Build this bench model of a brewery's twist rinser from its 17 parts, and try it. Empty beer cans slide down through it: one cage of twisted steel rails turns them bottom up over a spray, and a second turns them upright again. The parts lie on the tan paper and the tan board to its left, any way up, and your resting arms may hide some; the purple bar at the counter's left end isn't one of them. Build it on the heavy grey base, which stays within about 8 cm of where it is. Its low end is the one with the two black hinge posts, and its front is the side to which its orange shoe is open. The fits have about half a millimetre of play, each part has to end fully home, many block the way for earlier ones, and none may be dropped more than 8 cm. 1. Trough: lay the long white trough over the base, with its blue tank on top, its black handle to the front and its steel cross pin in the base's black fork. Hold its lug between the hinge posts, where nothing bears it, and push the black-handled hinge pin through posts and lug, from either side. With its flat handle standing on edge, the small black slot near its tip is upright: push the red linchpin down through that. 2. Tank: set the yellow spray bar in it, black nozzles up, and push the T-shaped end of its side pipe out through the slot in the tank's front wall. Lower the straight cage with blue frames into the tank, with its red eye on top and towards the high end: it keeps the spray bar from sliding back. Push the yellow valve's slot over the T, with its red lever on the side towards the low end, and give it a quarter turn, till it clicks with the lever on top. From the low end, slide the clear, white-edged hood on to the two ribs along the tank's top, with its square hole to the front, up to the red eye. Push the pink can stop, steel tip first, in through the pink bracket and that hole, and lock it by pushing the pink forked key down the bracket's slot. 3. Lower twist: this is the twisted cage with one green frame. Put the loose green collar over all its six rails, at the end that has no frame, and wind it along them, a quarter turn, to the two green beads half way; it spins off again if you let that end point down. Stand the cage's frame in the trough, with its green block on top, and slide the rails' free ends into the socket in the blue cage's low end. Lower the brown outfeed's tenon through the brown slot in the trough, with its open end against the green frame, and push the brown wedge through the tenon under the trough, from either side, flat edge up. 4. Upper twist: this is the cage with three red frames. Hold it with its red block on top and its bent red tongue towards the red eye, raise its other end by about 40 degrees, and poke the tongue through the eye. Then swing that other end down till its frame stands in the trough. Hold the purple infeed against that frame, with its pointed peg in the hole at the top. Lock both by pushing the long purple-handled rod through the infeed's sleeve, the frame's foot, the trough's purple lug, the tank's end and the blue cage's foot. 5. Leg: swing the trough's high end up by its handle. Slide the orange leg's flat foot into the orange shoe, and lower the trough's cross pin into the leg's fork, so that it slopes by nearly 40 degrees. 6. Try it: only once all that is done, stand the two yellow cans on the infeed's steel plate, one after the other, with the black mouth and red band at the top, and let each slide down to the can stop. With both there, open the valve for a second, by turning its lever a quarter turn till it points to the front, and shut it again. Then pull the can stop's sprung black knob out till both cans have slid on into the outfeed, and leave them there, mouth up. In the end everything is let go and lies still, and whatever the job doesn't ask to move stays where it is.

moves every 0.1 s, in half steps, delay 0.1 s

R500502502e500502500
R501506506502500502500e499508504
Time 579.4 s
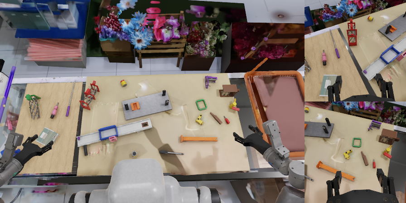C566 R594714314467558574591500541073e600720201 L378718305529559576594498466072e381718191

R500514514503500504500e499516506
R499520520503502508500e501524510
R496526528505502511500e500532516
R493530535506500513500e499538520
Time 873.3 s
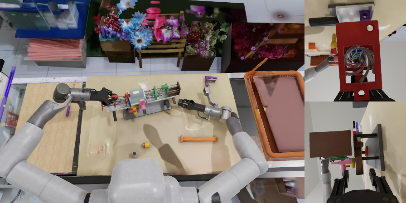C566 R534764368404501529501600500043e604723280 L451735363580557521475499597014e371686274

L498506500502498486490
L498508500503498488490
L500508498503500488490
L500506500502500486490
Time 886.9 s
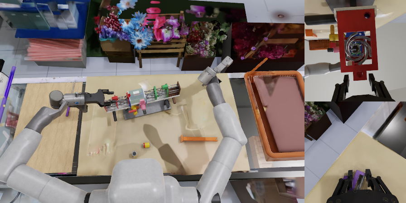C566 R597772410545579540568498427027e584714304 L447733362590538523475500597043e367693271

R500498498500470500490
R511498493500478498490
R505498495500480500490
R502498496500474500490
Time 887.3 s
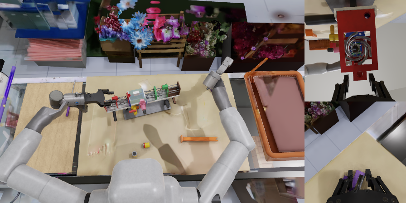C566 R597772410537580548580498440027e591713299 L447733362590538523475500597043e367693271

R507498495500476498490
R507498493500476498490
R505498495500474500490
R507498493500476500490
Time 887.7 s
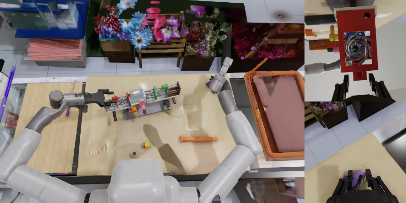C566 R597772409527579554590498457027e596712295 L447733362590538523475500597043e367693271

R507500495500478498490
R507500495500480498490
R507502495500480500490
R507504495498480500490
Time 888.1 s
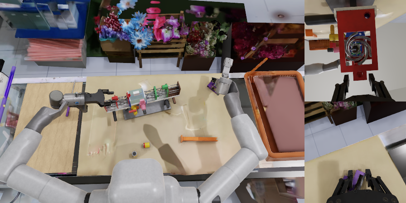C566 R597772408518579559596499473026e600711291 L447733362590538523475500597043e367693271

R507504495498490498490
R509502495
R506502497
R504502497
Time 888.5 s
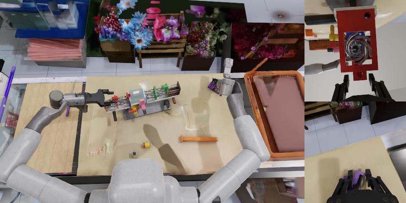C566 R598772408514579560598499479026e601710289 L447733362590538523475500597043e367693271

R504502497
R504502497
R504502497
R504502497
R504502499
R502502498
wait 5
R502502500500500500527
R502502500500500500527
R500500500500500502522
R496496503502498502505
